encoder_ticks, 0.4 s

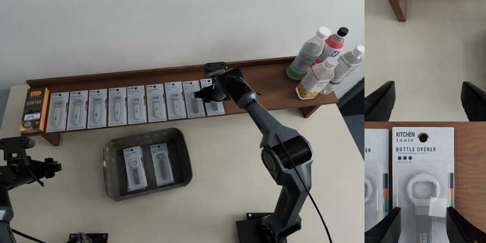R joints 17 114 -97 -6 58 19, 462 -178 163, 36 1 -93, 2 -100 0, 47. L joints 37 66 -48 -15 56 36, 241 393 203, 44 1 -90, 2 -100 0, 66. Camera -3 9 902, 45 -7 -89, -11 -99 2
2245,3344,942,1979,2712,2260,47,2473,2798,1497,1878,2686,2456,66

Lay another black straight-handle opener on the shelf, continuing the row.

2246,3345,951,1975,2700,2266,36,2473,2798,1497,1878,2686,2456,67
